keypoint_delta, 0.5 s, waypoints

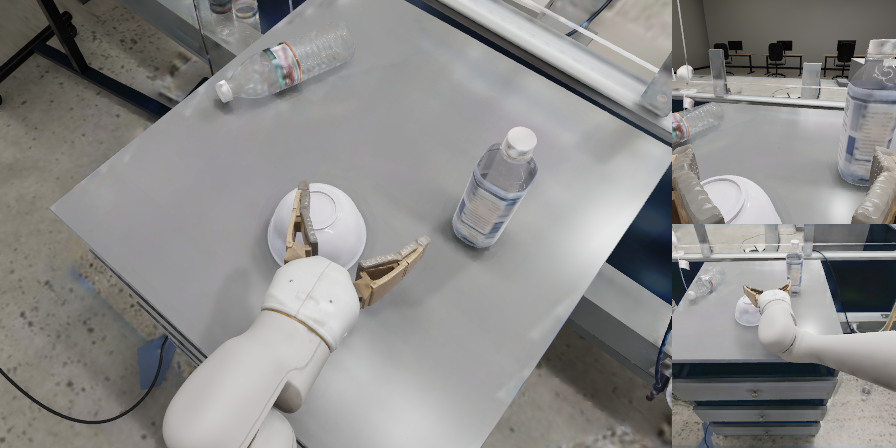R 40 547 299, 47 6 88, 88 0 -47, 133. Camera 656, 1 89 46, 100 -1 0

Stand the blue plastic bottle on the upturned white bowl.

R612512471514497494491497503
